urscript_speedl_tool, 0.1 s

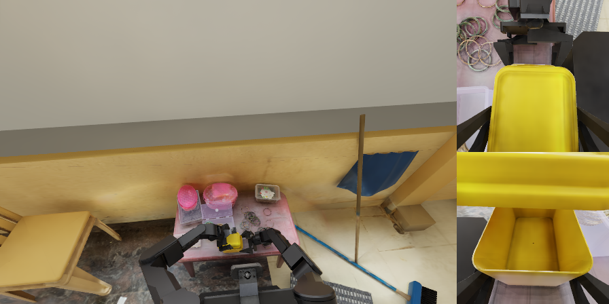R 48 1254 435, -91 41 -8, -9 0 100, 79. L -13 1169 430, 58 81 4, 9 -2 -100, 89. Camera 1280, -2 71 70, 100 2 0

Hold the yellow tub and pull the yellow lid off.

speedl(in_tool([0.000, 0.000, 0.000, 0.00, 0.00, 0.00]), a=5) # right
rq_move(143) # right
speedl(in_tool([-0.054, -0.014, -0.068, 0.05, -0.02, -0.02]), a=5) # left
rq_move(133) # left
